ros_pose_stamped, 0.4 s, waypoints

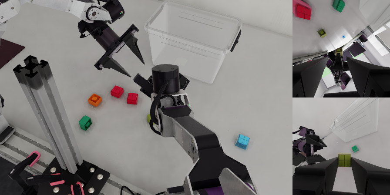R 281 -94 145, 71 47 -53, 12 -82 -57, 31. L 304 -10 167, -25 -89 -38, 68 -44 58, 52. Camera -206 -311 735, 57 30 -76, 46 -89 0
right_pose: {position: {x: 0.2813, y: -0.0942, z: 0.1449}, orientation: {x: -0.873, y: 0.062, z: -0.383, w: 0.296}}
right_gripper: {position: 0.0311}
left_pose: {position: {x: 0.3041, y: -0.0102, z: 0.1674}, orientation: {x: 0.792, y: 0.253, z: -0.306, w: 0.464}}
left_gripper: {position: 0.0523}

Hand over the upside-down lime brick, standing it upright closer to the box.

right_pose: {position: {x: 0.2989, y: -0.1515, z: 0.0903}, orientation: {x: -0.958, y: 0.031, z: -0.252, w: 0.135}}
right_gripper: {position: 0.0000}
left_pose: {position: {x: 0.2579, y: 0.0327, z: 0.1411}, orientation: {x: 0.911, y: 0.167, z: -0.207, w: 0.314}}
left_gripper: {position: 0.0520}
